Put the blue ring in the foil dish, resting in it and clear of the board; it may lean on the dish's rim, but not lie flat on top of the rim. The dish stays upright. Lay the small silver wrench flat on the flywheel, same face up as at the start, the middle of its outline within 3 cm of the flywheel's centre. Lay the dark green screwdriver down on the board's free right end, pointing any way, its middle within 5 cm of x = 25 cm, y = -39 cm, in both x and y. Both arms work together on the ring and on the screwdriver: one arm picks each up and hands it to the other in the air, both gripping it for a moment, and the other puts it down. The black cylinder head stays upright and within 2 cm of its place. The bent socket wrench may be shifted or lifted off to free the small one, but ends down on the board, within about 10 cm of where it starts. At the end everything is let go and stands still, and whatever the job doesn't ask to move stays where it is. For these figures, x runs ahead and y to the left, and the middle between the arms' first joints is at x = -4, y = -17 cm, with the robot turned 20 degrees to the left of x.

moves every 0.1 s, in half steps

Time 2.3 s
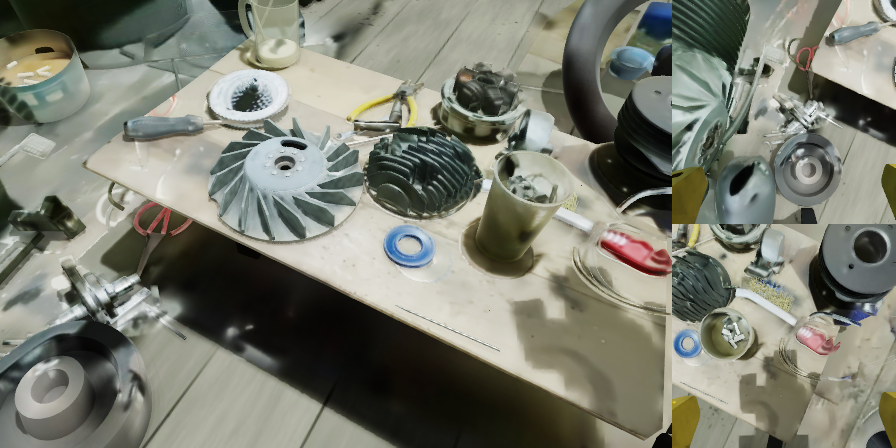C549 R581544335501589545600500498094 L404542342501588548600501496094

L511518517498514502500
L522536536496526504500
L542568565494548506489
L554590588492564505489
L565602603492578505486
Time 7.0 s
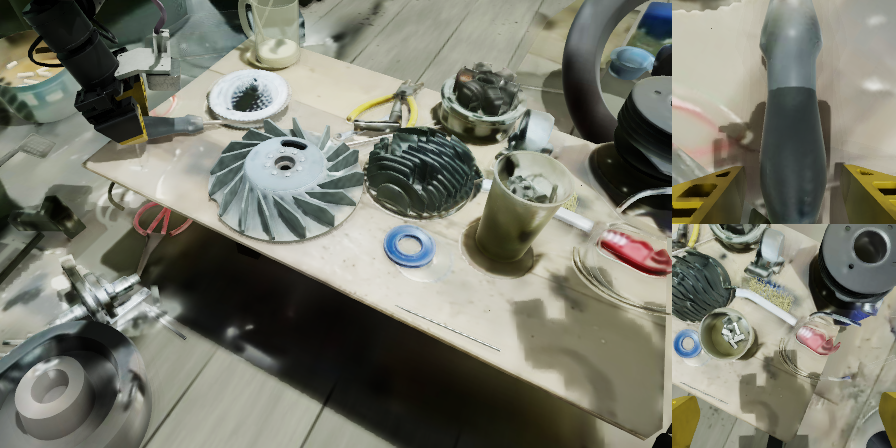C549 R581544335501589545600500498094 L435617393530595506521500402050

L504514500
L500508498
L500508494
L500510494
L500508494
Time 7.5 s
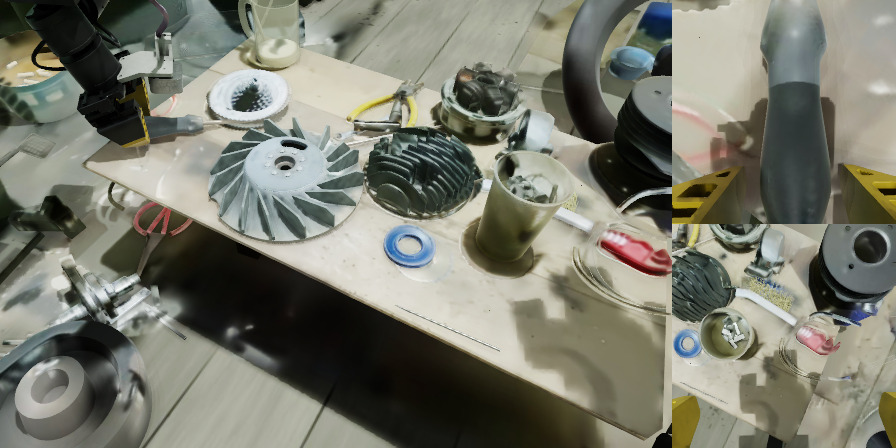C549 R581544335501589545600500498094 L435618393530595506521500402050

L500502498
L500502498
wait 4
L498500500500500502491
L498500500500500502491
L500500500500500502482
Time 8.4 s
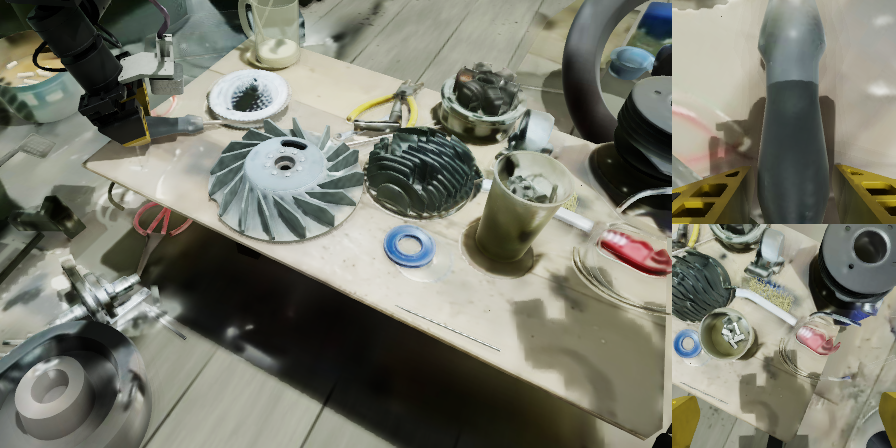C549 R581544335501589545600500498094 L435618393529595506521500402039

L500500500500500500482
L500500500500500500482
L500500498500500500482
L500500498500500500491
L500500500500500500491
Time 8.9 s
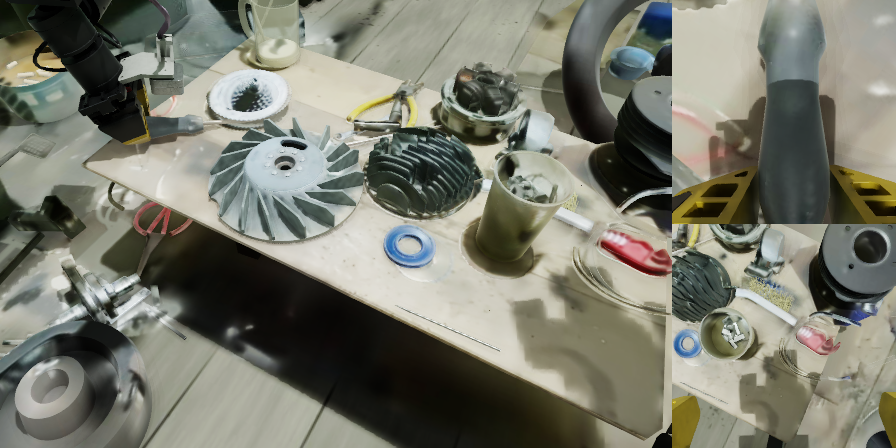C549 R581544335501589545600500498094 L435618393529595506521500402034

L484500495500500500491
L468498492
L455498489
L443496484
L429496481
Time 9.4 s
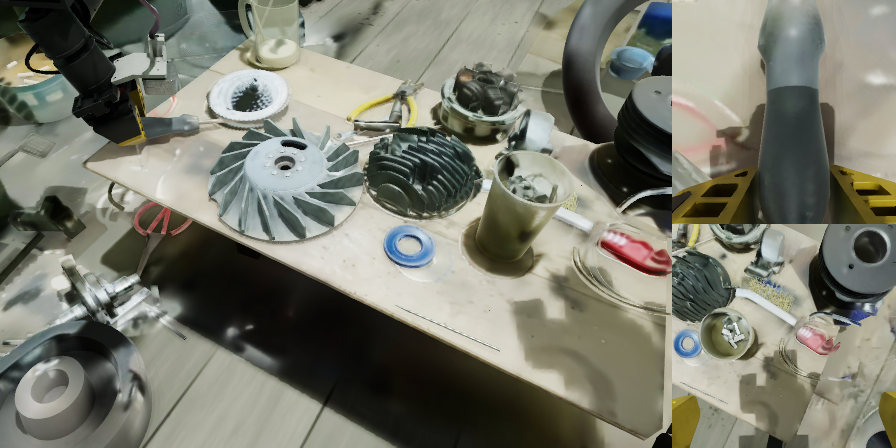C549 R581544335501589545600500498094 L433618393532594506521500402034

L423494481
L423492481497502508490
L425492481497502508490
L443492482497502508490
L459492483497502508490
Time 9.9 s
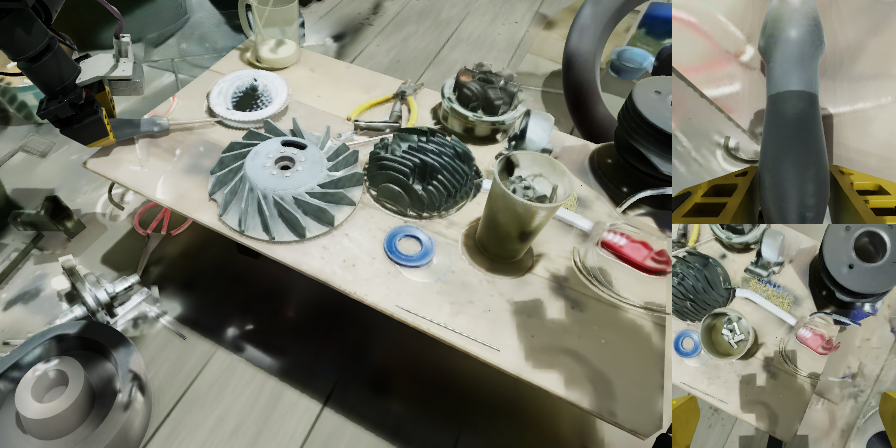C549 R581544335501589545600500498094 L423618391533594507522499402034

L473468484497504508490
L477442486498502506490
L481410485
L486378493
L513364485499492492490
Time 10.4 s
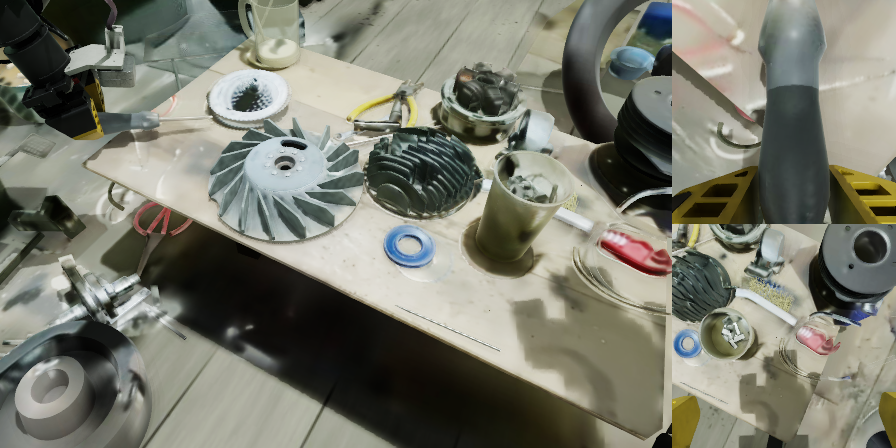C549 R581544335501589545600500498094 L421612390530596503522496402034

L536358468493484481490
L570370441482472469490
L593380428477464460490
L618392418471458452490
L630404413468454446490
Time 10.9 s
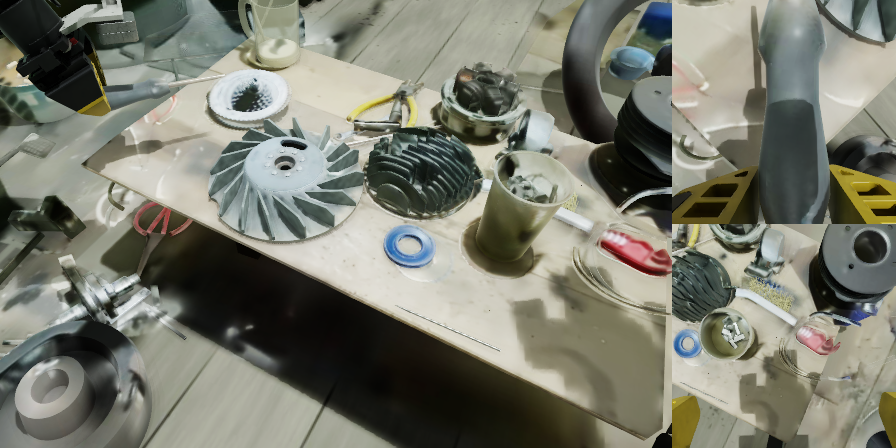C549 R581544335501589545600500498094 L434597379543590496537478409034

L634412415466448442490
L634416423466444440490
R472508502499500512500 L635412433470442438490
R444514502498498524500 L636410441472440438490
R397526505495498544492 L638408447474440436490
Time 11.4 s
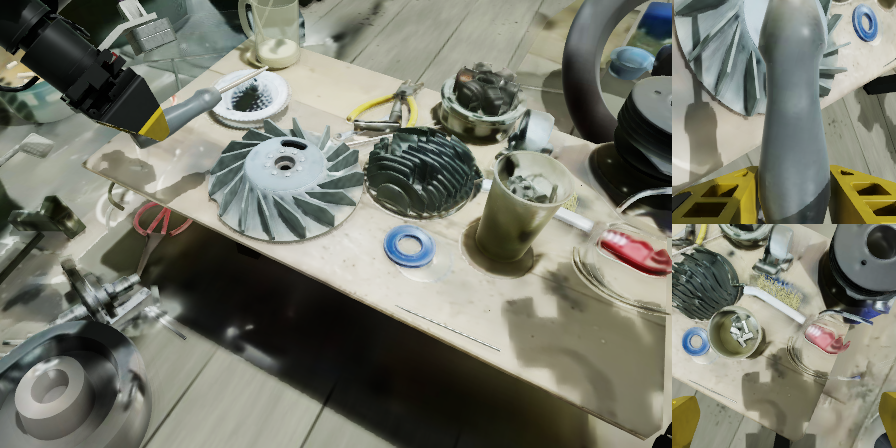C549 R577546335496590543600505499093 L458591358568573492553443437034

R365530507496498558492 L637406453474442434490
R341532509495500570489 L635404457474442434490
R333528509497502578493 L635400463477442432490
R329522512498504582490 L635394465477442430490
R326516518498506584494 L636386469479440428490
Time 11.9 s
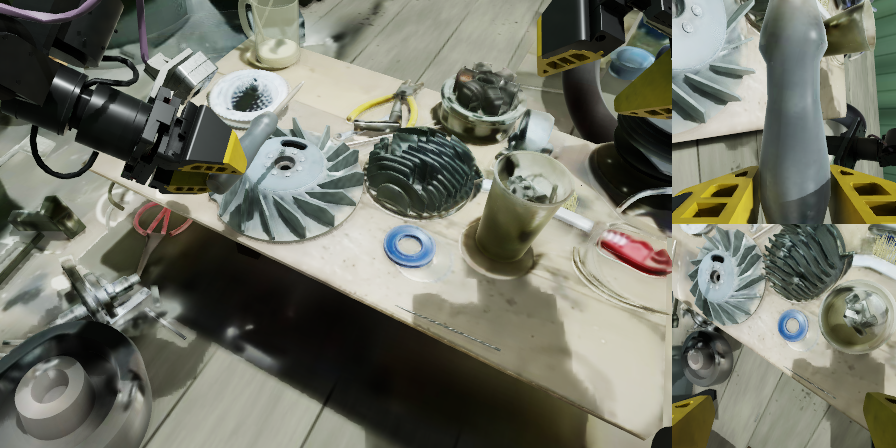C549 R547557335459584535590543500077 L482587339586552503550418474034

R328508522498506584491 L632382475481440431490
R332502527500506582494 L626378478481438431490
R358492528503506574493 L605376493486440435490
R380482528506504565500 L579376511492444439490
R424464529509506547500 L544384531503456450490
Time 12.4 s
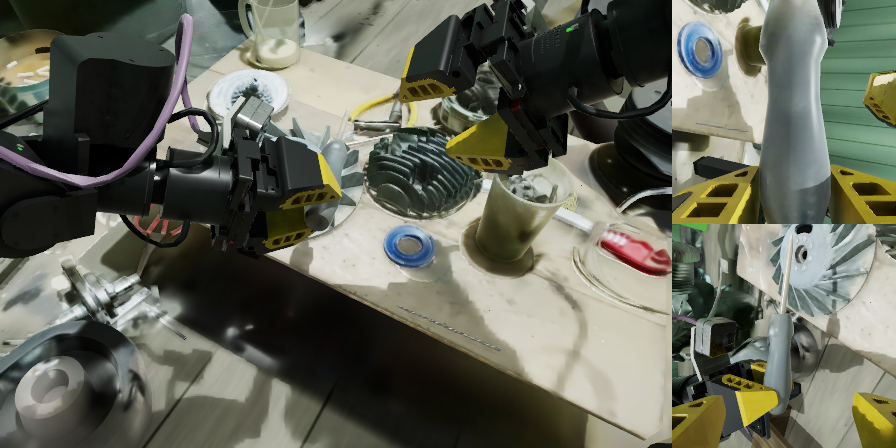C549 R520565336431565531567574494067 L504581326592533519533406503034

R454456523512504531500 L518400537511468461490
R477460516511502519500 L504418536514478471490
R487472507507500513500 L500432526515486479490
R490480501505498508500 L501438518515492481490
R492484499504498506500 L501440516517494483490
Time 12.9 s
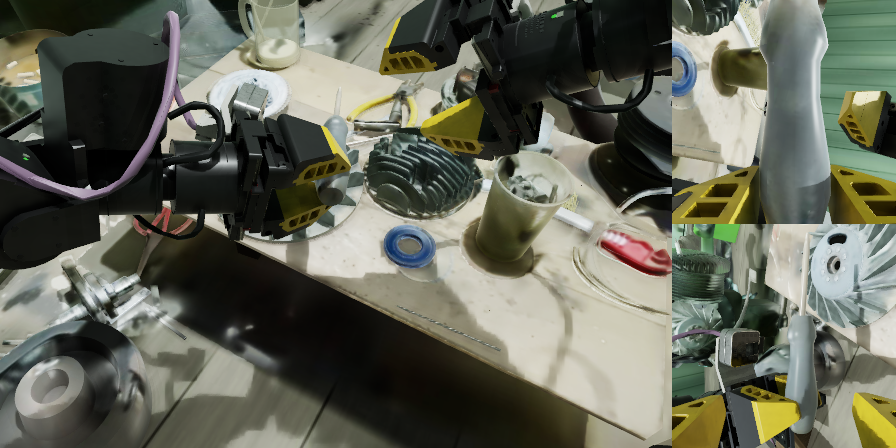C549 R517562339426557535559580495067 L505576330592527528526404507034

R494486498504498504500 L501444510517496483490
R496490498 L501452508515498487490
R498492498 L502468504509500491490
L502486502
L500496502
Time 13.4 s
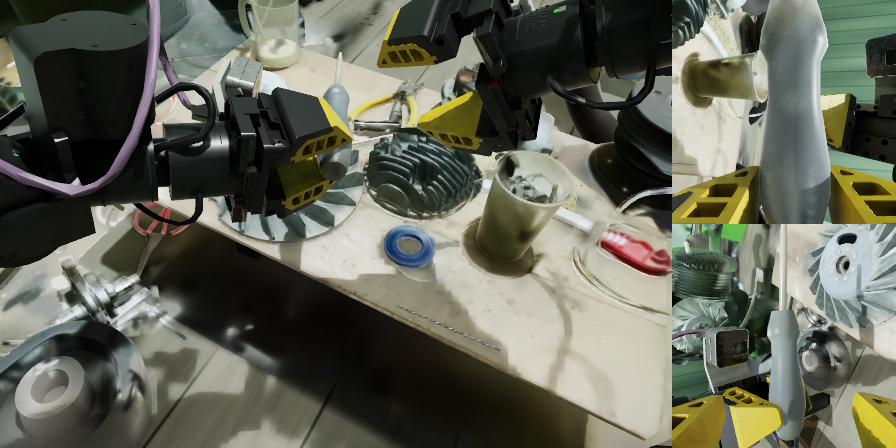C549 R516560339424555535558581497067 L505570331593518531519402501034

hold
hold
hold
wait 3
R483510507
R467520514
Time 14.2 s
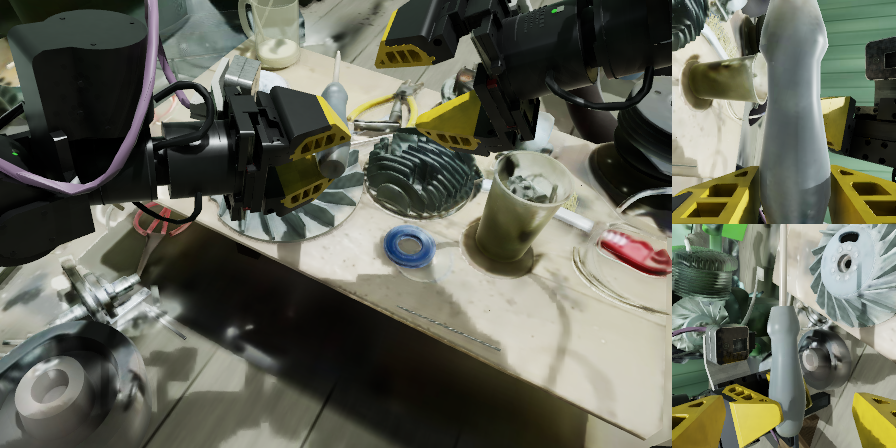C549 R515560338424555534558582498067 L505570331593518532519402501034

R450534525502502500494
R447548537500506498494
R455552539498508498492
R461546541500510498495
R469536538502510498500
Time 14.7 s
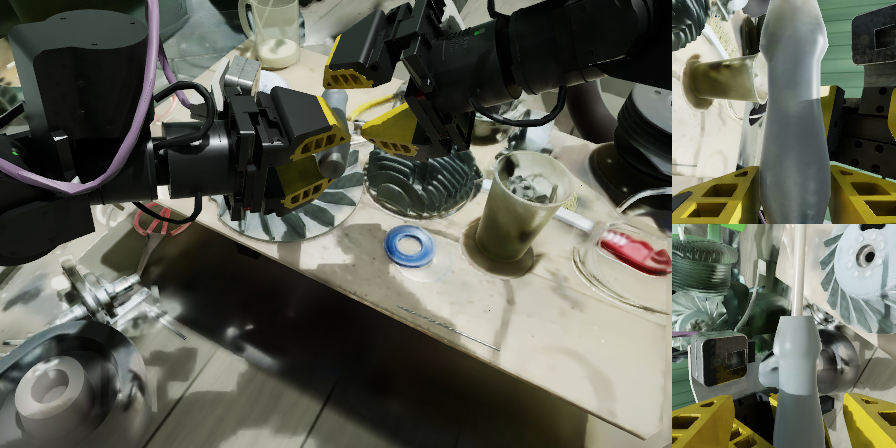C549 R504566341423555532557582499057 L505570331593519531519402501034

R472534534502510498500
R484528527500510498500
R495524522500508498500
R503520518500508498494
R505520514498506496494
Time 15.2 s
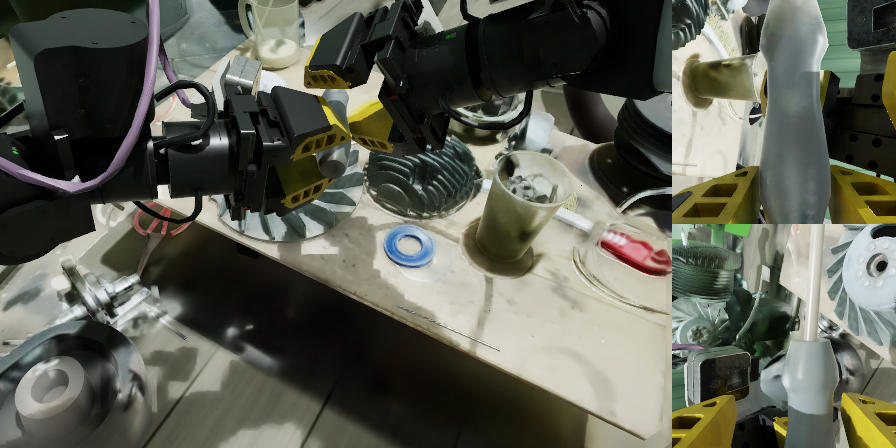C549 R501567344423553534557582500053 L505570331593519531519402502034

R505524512496506496488
R505524510496506496488
R505520510496506496488
R506512506498504498488
R502504504500502500488
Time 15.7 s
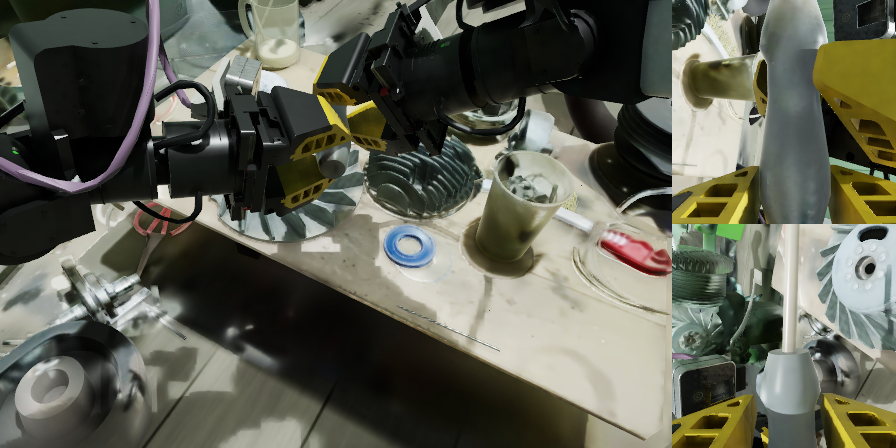C549 R501570345424555535558581498031 L505570331593519531519402502034

R500502502500500500488
R500500500500500500488
R500498500500500500488
R500498500500500500494
R500498500500500500494
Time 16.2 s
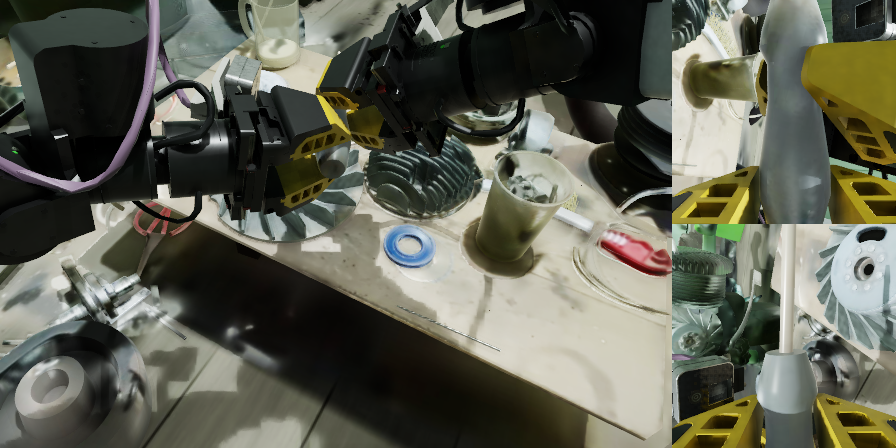C549 R501570345425555536558581497026 L505570331593519531519402502034

R500498500500500500494
R500498500500500500504
R500498500
R500498500
R500498500 L502500500502500500518
R500498500 L502500500502500500518
L500500500502500500513
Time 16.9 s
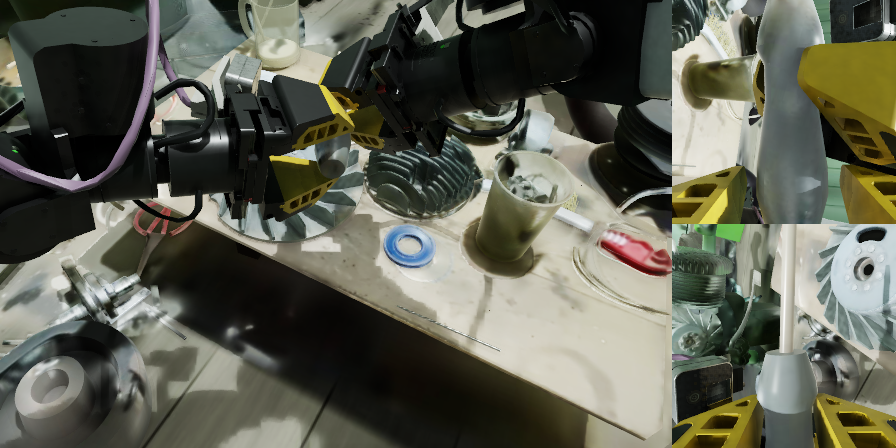C549 R501570345425555536558581497026 L505569331593518531519402501050

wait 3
L482500493
L465498488
L433492481498500498507
L409494480496500498507
R523496490501500492500 L402498493495502490526
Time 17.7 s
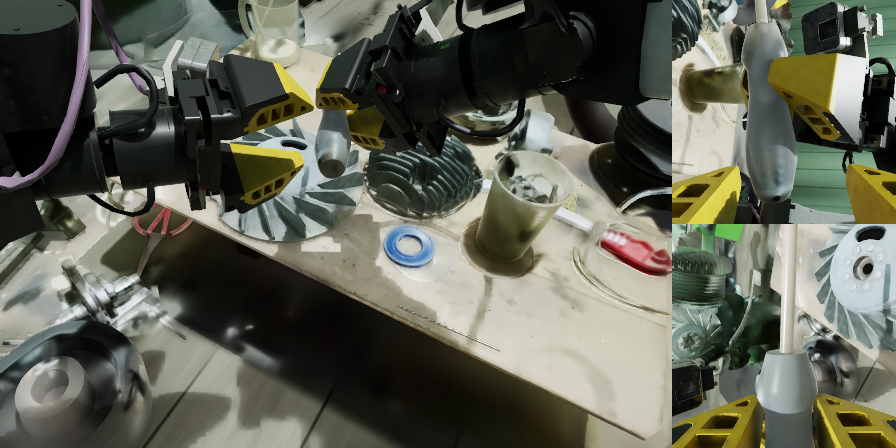C549 R501570345425556535559581497026 L495564331593513534514401497062

R546494479501498482500 L405504506491504481523
R585488464500498468500 L425512509489508479526
R614474452505496458500 L442506504490510477515
R634470439505492450500 L472496492493512483508
R645480428502490442500 L489500487495512490500
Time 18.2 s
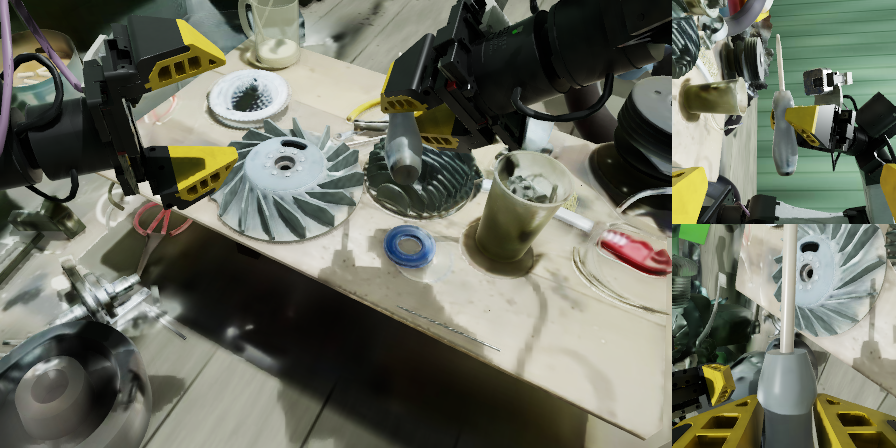C549 R519567340438569537573568496026 L482563335594502535503400499093

R650496418494488437500 L499506484494510496500
R652504410491488433500 L497514488492506497500
R655506406489488433500 L496520494490502499500
R655504404489486433500 L496522496490500501500
R653514404491486433500 L496522498490500501500
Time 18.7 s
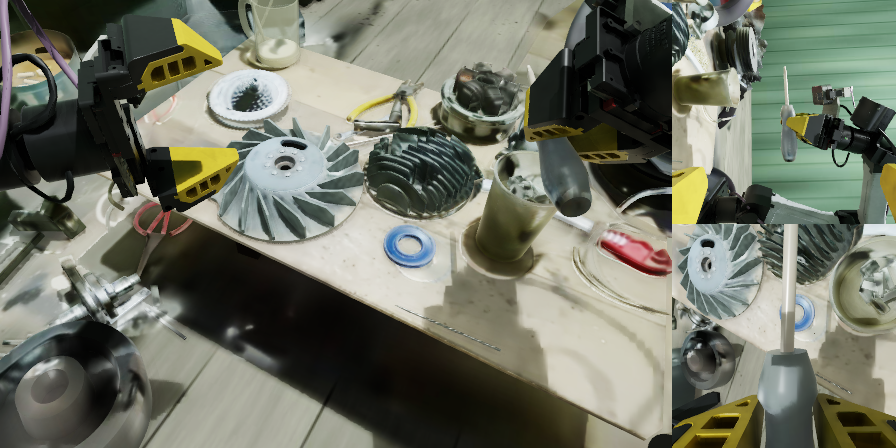C549 R548565329468588536593537494026 L482562334595500532501400499093

R649526406488484435500 L498514498494500502500
R632560413488484441500 L498508500
R620596420486484445500
R582632437487484459500
R553642461492484471500
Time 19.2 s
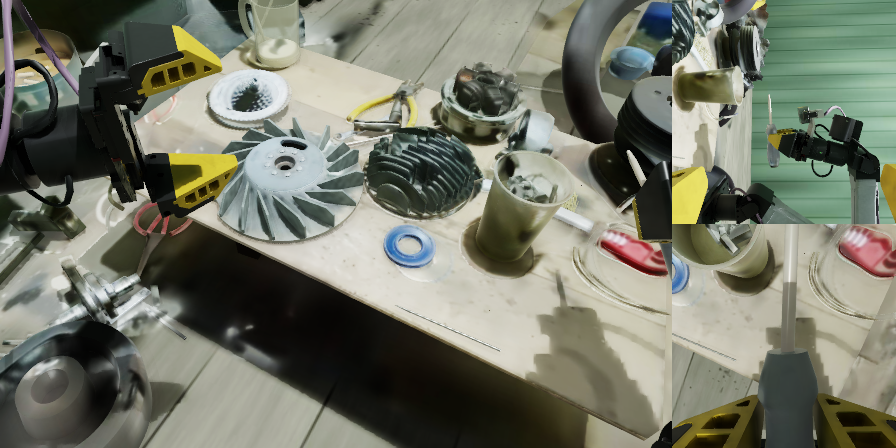C549 R571580314495596528600506496026 L481564334595501532501400501093

R527644490501486482500
R515642509507490488500
R511630519511492493500
R508616523512496495500
R508588527514496497500
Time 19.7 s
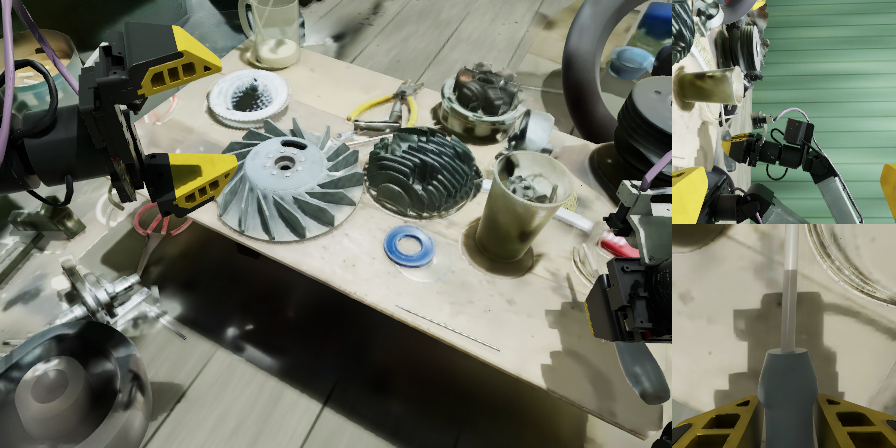C549 R573609311498597524600502500026 L481564334595501532501400501093

R506566524512498497500
R506544522512498497500
R505532516510498497500
R501522508506498498500
R500514500
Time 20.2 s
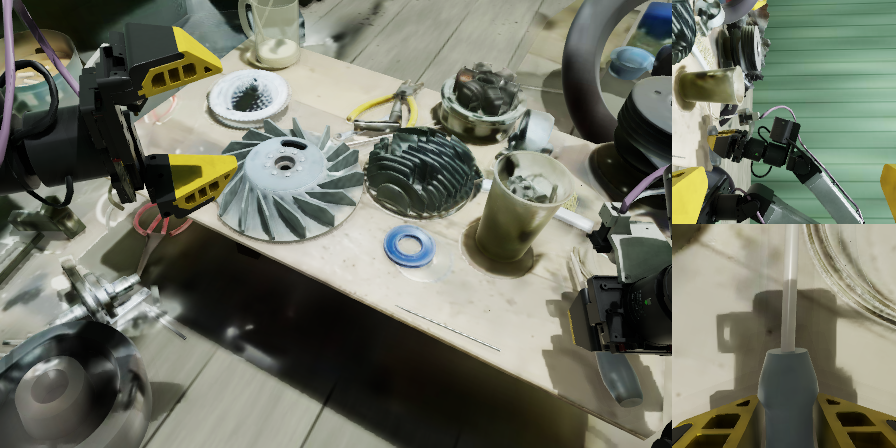C549 R573616314499596530600501500026 L481564334595502532501400502093

R500510496
R499510492
R499512488
R499512486
R499510486
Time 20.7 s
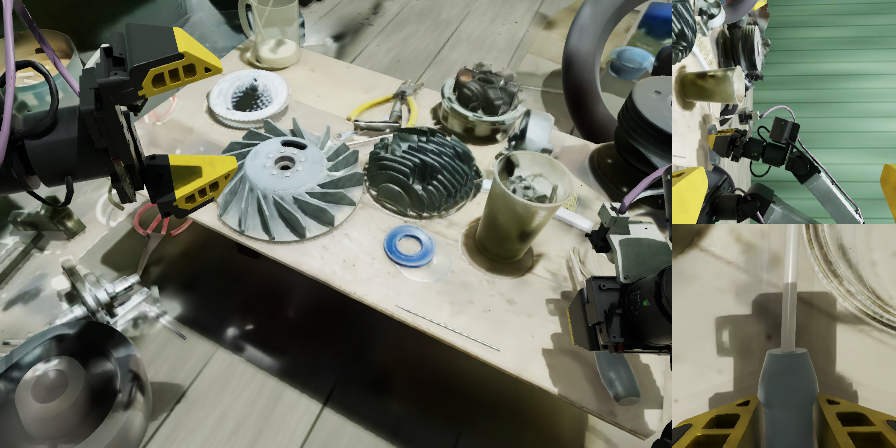C549 R573617314499595530600501501026 L481564334595502532501400502093

R501506492
R500504494
R500504494
R498504494
R498504494
R499504492
R498504494
R498504494
R498504494
R498504494
R498504494
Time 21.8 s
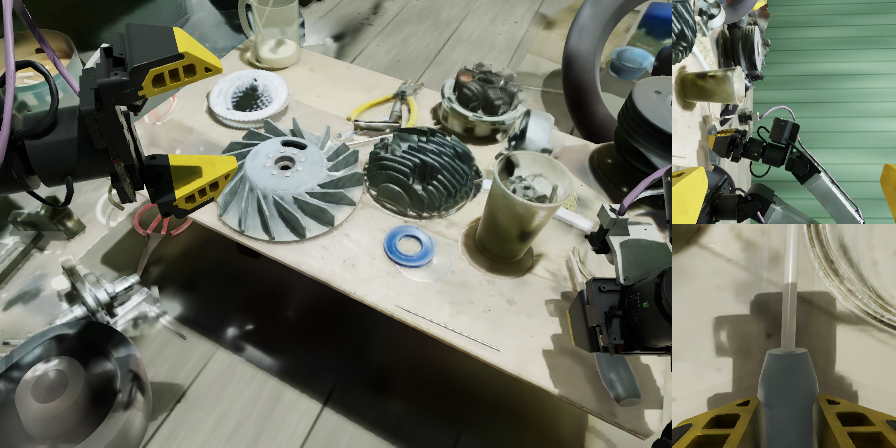C549 R574617314499595531600501502026 L481564334595502532501400502093

R498504494498500500530
R498504494498500500530
R500500498500500500519
R503494508
R501494508
R501494508
R503466508
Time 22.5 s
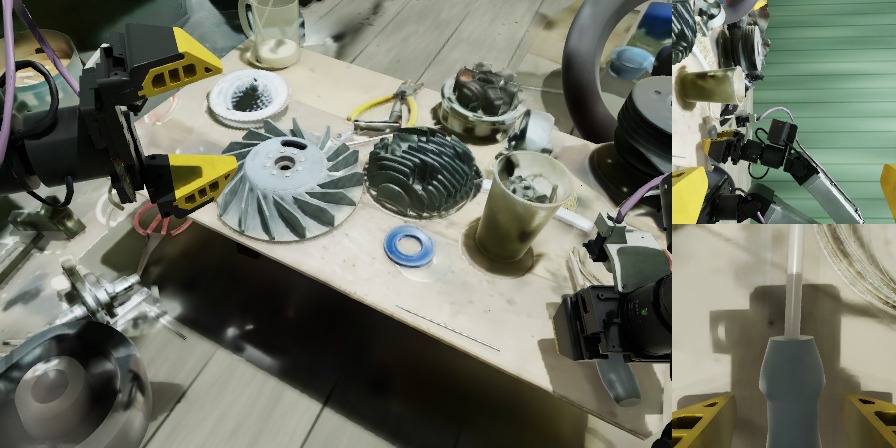C549 R573618312498596528600501502054 L481564334595502532501400502093

R503440508
R501392510
R501360512
R483348509498486498500
R466354504490472497500
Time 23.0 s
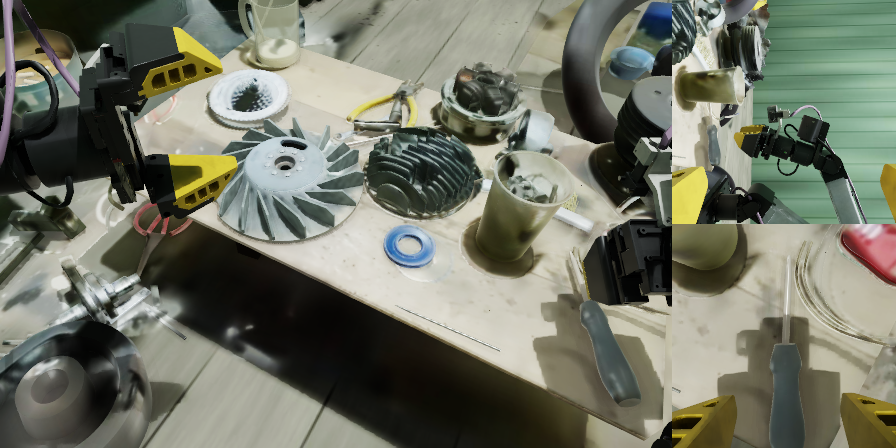C549 R573595317500594533600499504054 L481564334595502532501400502093

R439392506482448493500
R423424511479434491500
R417462514477424486500
R418474522481422485500
R422480531487420485500
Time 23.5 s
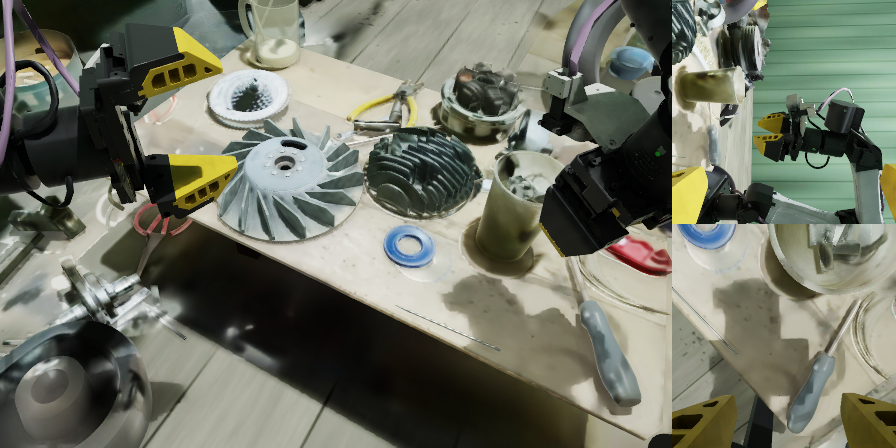C549 R557583322494598518588497547055 L481564334595502532501400502093

R419480539491418487500
R419488543493416487500
R417494544491414489500
R417500542491414489500
R415502544491414489500
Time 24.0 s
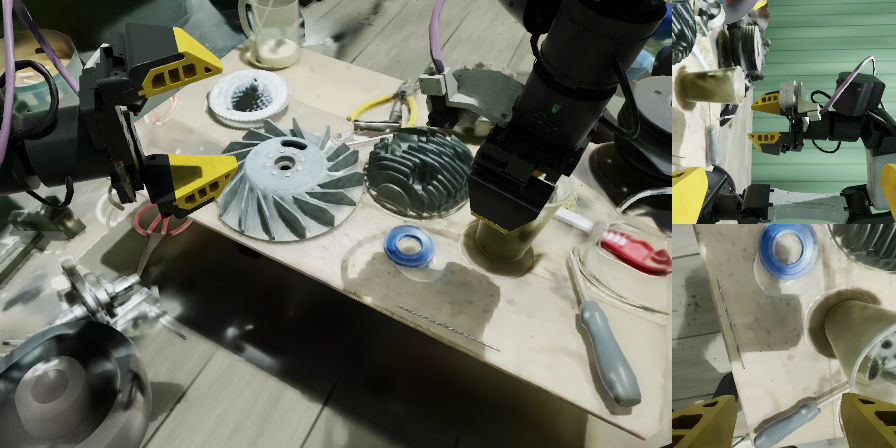C549 R541584331496600507552496585055 L481564334595502532501400502093

R415516542491412489496
R415526540489412489500
R434562530491426491500
R450594521492440493500
R475600510496462498500
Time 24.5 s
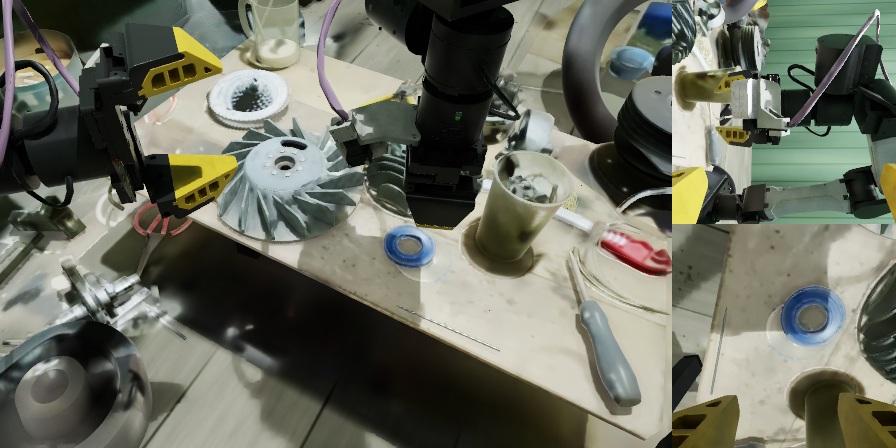C549 R528595337502600498510502599052 L481564334595502532501400501093

R485596509500478502500
R487558511504488504500
R485526515506492506500
R485506515506494504500
R489504507504494504500
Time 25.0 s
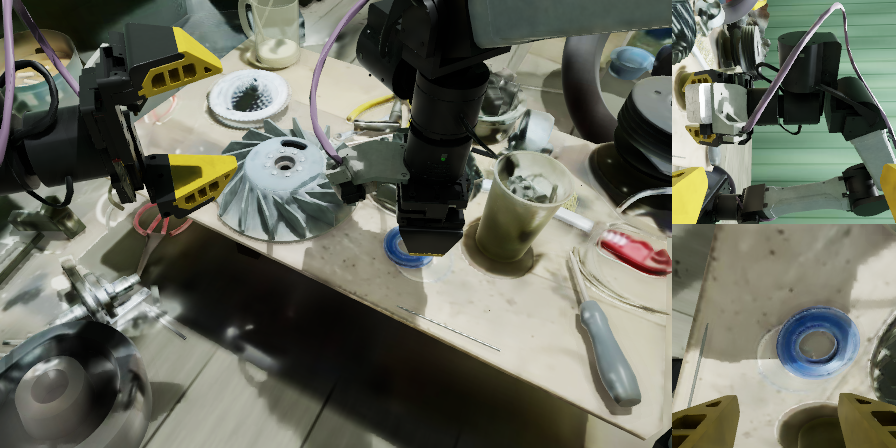C549 R527604338502600499505501600052 L481564334595502532501400501093

R492504503
R494504500
R494504498
R496504496
R496504496
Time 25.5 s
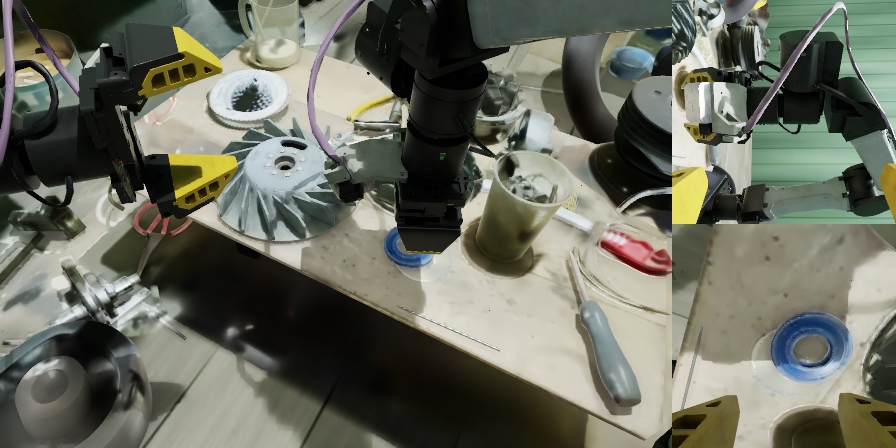C549 R526604338501600500502500600052 L481564334595502532501400501093

R498504496
R498502496
R498502496
hold
hold
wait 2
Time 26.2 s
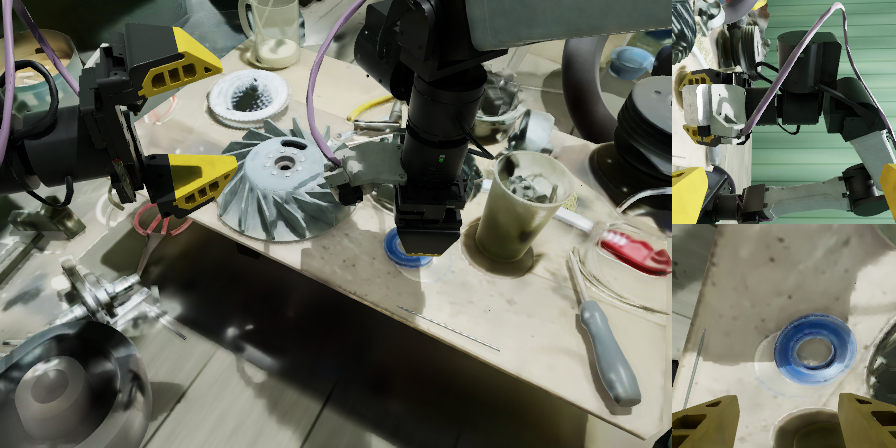C549 R526605338501600499502501600052 L481564334595502532501400501093

hold
R502520500500502500494
R502542498500502500494
R504556500500502500488
R502556504502502500488
R497542512504502502489
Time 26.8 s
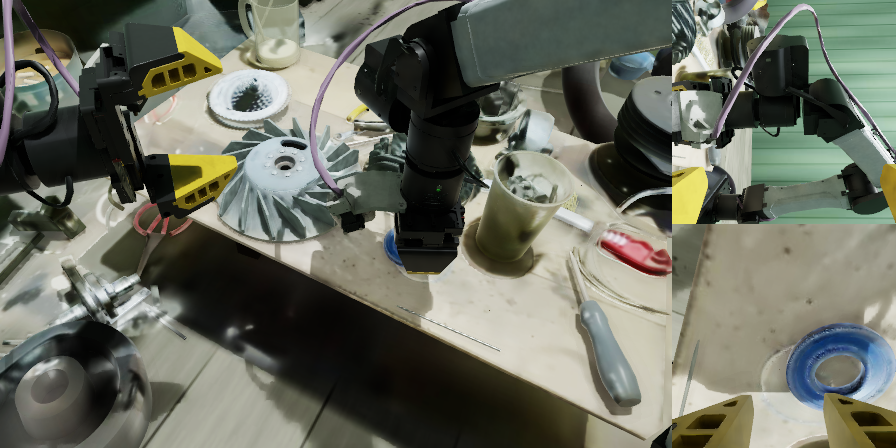C549 R527614336502600496502504600035 L481564334595502532501400501093

R495532516506500502495
R495526516506502502500
R497526512
R497518510
R499510508
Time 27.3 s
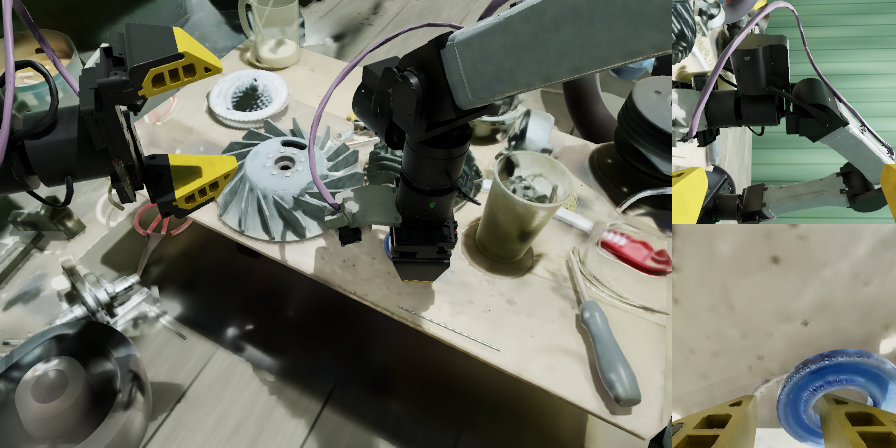C549 R527619336502600497502503600032 L481564334595502532501400501093

R499502508
R499502508
R499502508
R499502508
R499502508
R499502508
R499502508
R499502508
R499502508
R499502508
R499502508
R499502508504502502495
R499502508504500502495
R500502504502500500492
R500502500500500500492
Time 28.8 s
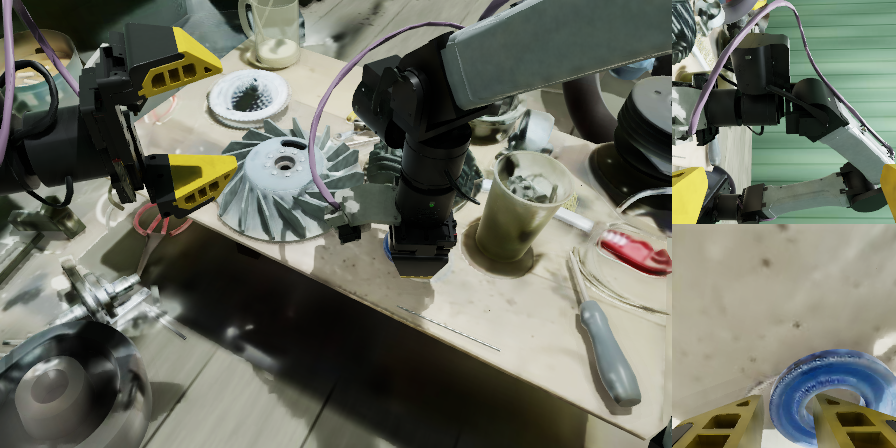C549 R526619337501600499502501600024 L481564334595502532501400501093

R500502498500500500492
R500502498498500500492
R500502496498500500495
R502502496498500500495
R500476496498500500506
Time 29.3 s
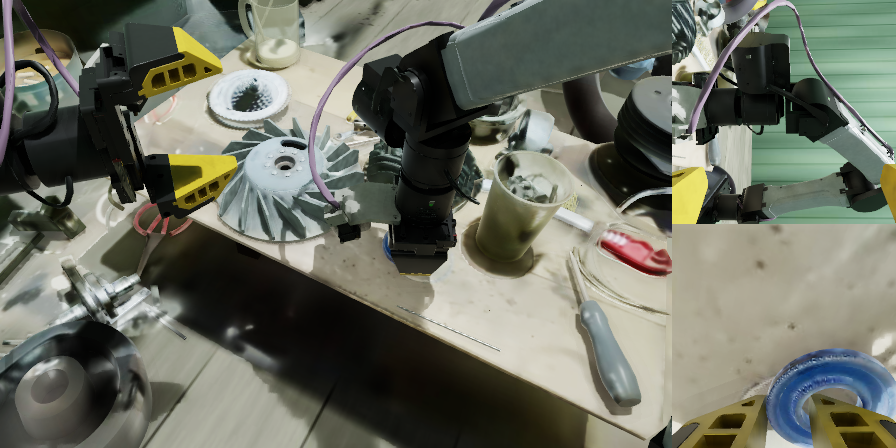C549 R526619338501600500502500600021 L481564334595502532501400501093

R500450498
R486414495501502520500
R470380496505504542500
R452362499512506565500
R444362500515506577500
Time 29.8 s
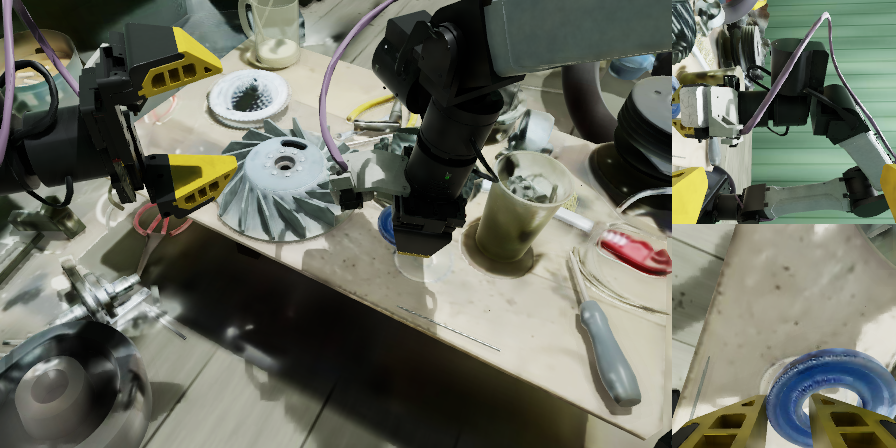C549 R523606337482598501506500600021 L481564334595502532501400501093

R438384492512504583500
R435398490510502585500
R428398493512504587500
R424388503516506591500
R421380507518506593500
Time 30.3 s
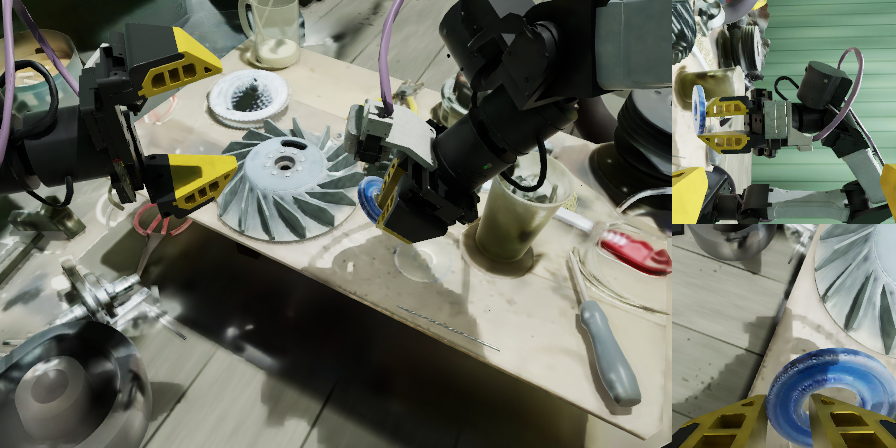C549 R514593333439579505511501599021 L481564334595502532501400501093

R423374509520506596500
R425370511519508598500
R427364511521508598500
R431358515524508596500
R433348517528508596500
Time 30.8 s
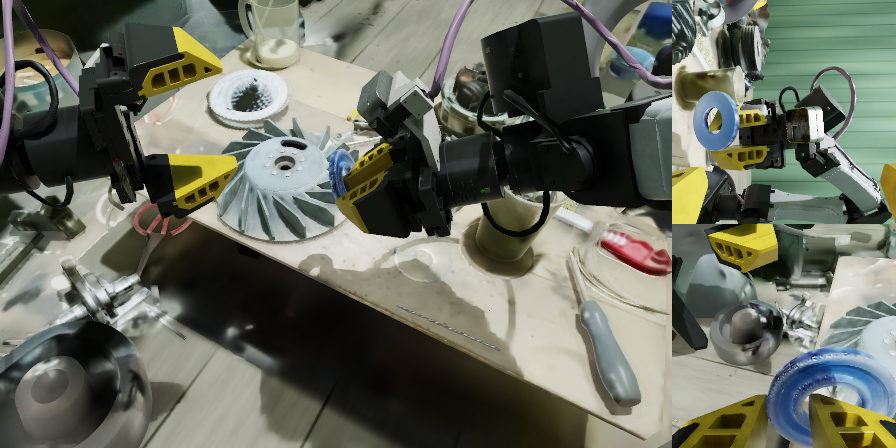C549 R503583331410540515519507598021 L481564334595502532501400501093

R441350516528506586500
R449356513529504576500
R467382512524504556500
R483402511523502540500
R493416512522504526500
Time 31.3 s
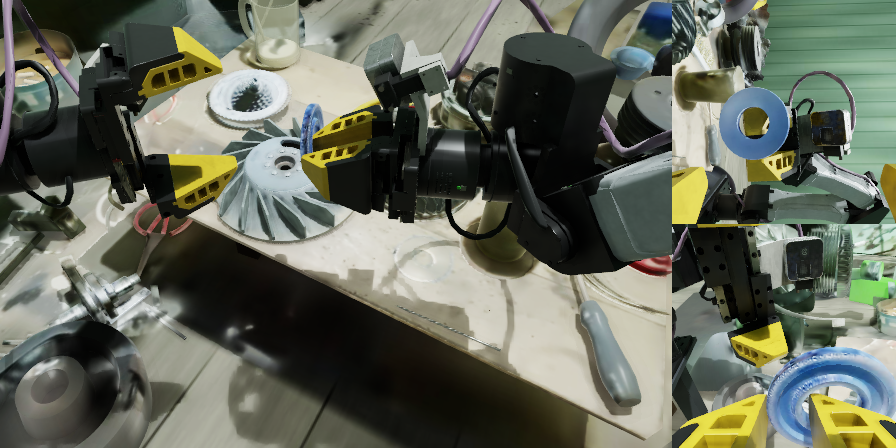C549 R496571332402509518519506598021 L481564334595502532501400501093

R495438508517502517500
R498454506511502513500
R498460506511502511500
R498466506510502507500
R498474506508502505500
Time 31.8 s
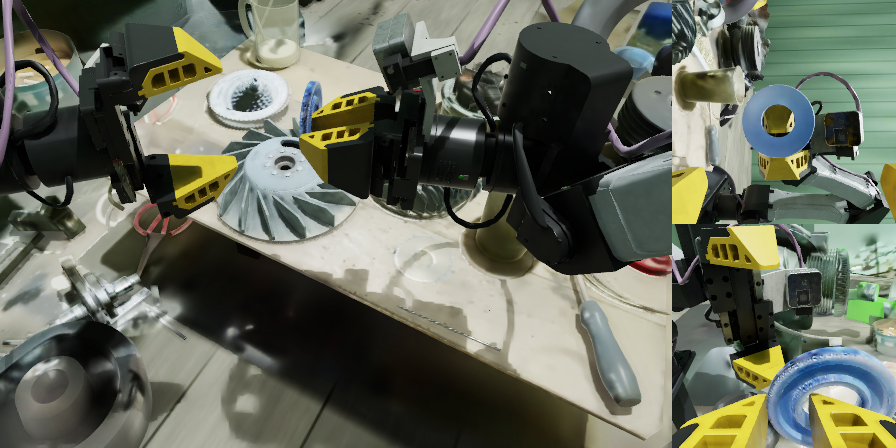C549 R496566333402503519519504598021 L481564334595502532501400501093

R498482506506502502500
R498482504506502502500
R500486504
R500490502
R502494502
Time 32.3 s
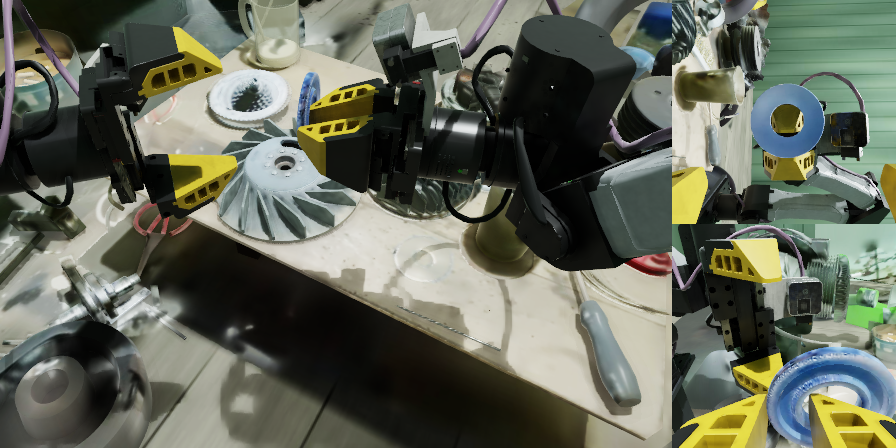C549 R496564333402502519519502598021 L481564334595502532501400501093

hold
hold
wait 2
L522500505
L541502511
L563500518500500500495
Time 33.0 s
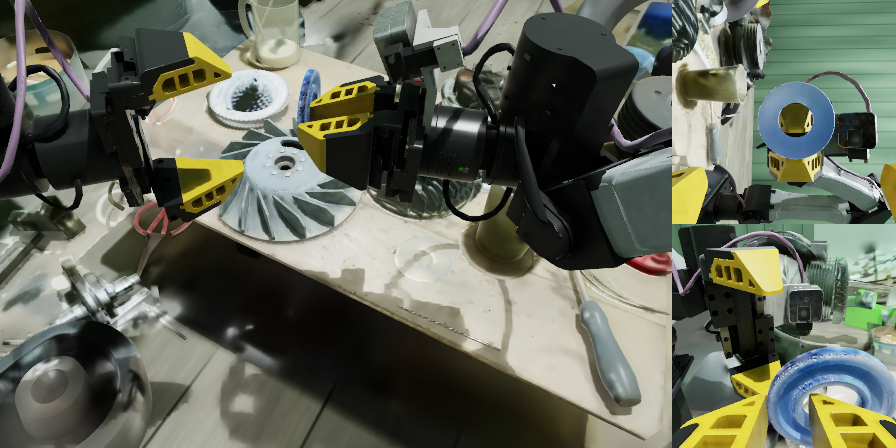C549 R496564333402501519519501598021 L484566333595503531502400503093

L574494525502498500495
L568484531504494496493
L560484532506494496500
L550486531504494496500
L546488527504494498500
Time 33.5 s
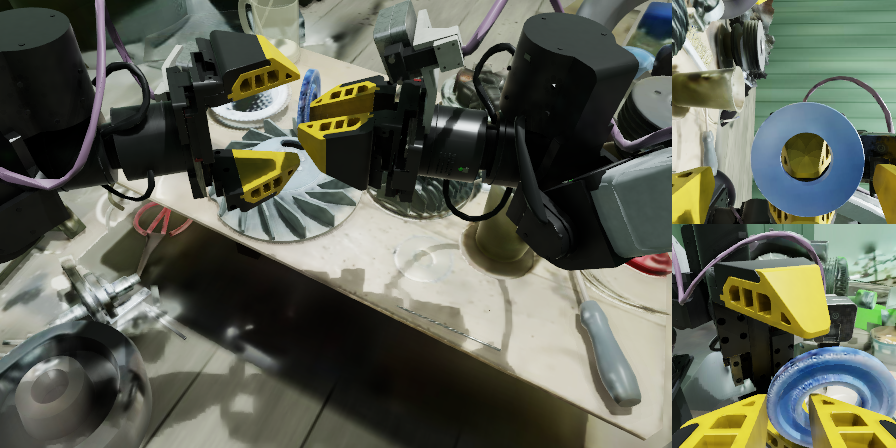C549 R496564333402501519519501598021 L496566337595504531503400503086

L533488518504496496500
L521488513
L511492511502498498495
L511492509502498498495
L511490509502498498492
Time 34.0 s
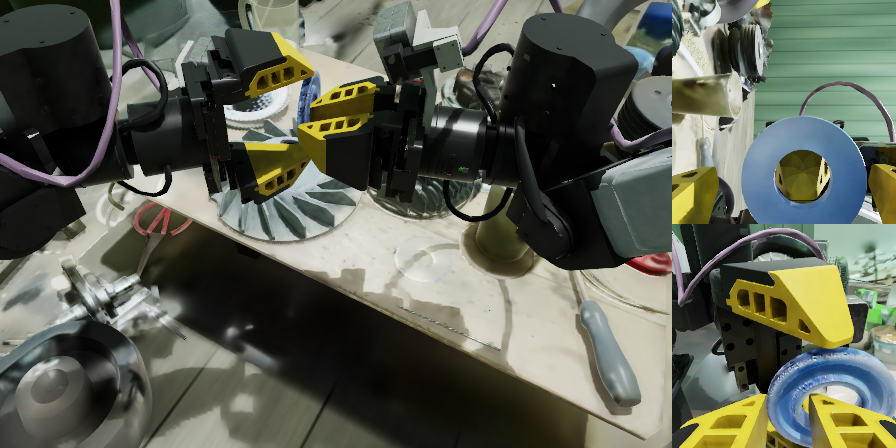C549 R496564333402501519519501598021 L498565338595503532503400502080

L512492507502500498492
L510494505502500498492
L506498502500500500492
L502500500500500500492
L502498500500500500492
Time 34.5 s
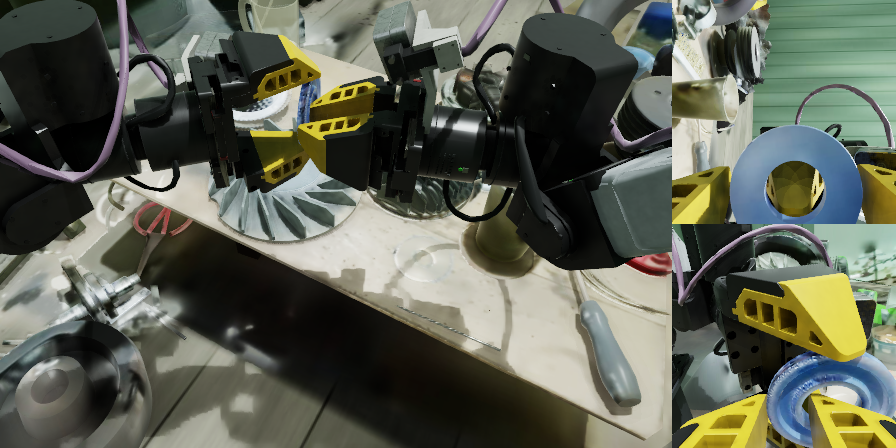C549 R496564333402501519519501598021 L499565339595502532502400502065

L500500500500500500492
L500500500500500500492
L500500500500500500495
L500500500500500500495
L500500500500500500506
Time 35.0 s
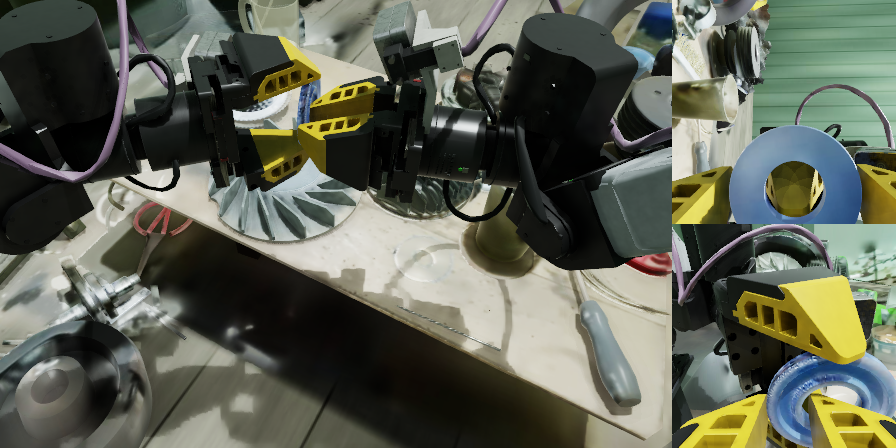C549 R496564333402501519519501598021 L499565339595502532502400502063

hold
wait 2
R500500500500500500514
R500500500500500500509
hold
hold
